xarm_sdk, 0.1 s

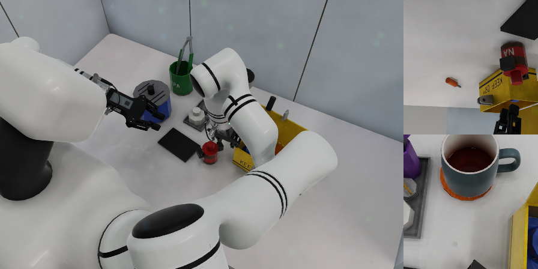R 401 -97 121, 28 1 -96, 2 -100 0, 32. L 318 57 199, 24 -88 -41, 97 26 0, 27. Camera -61 -293 835, 51 30 -81, 51 -86 0
right.set_servo_cartesian([401.4, -96.9, 120.6, -180.0, -16.3, 1.0])
right.set_gripper_position(437)
left.set_servo_cartesian([317.7, 56.6, 199.2, 179.5, 66.0, 104.5])
left.set_gripper_position(371)

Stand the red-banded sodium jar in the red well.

right.set_servo_cartesian([387.4, -80.7, 119.9, -179.8, -16.8, 3.5])
right.set_gripper_position(438)
left.set_servo_cartesian([318.0, 56.7, 199.4, 179.4, 66.0, 104.5])
left.set_gripper_position(355)
